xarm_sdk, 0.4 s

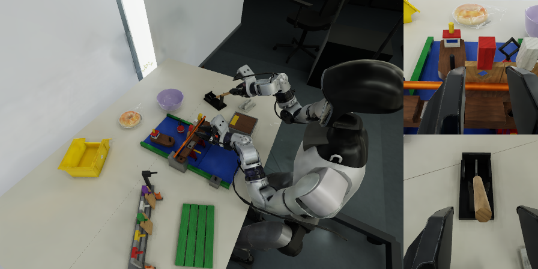R 359 -261 152, 79 -30 -53, -34 -94 1, 42. L 389 1 127, 99 -2 -15, -2 -100 0, 26. Camera 143 435 701, 31 -56 -77, -88 -48 0
right.set_servo_cartesian([358.6, -261.0, 152.1, 178.7, -57.9, -18.9])
right.set_gripper_position(435)
left.set_servo_cartesian([389.3, 1.1, 126.9, -179.5, -81.3, -1.5])
left.set_gripper_position(265)

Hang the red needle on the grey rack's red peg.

right.set_servo_cartesian([358.6, -260.9, 152.1, 178.7, -57.8, -18.9])
right.set_gripper_position(431)
left.set_servo_cartesian([405.3, -0.3, 123.7, -182.1, -81.2, 1.1])
left.set_gripper_position(282)
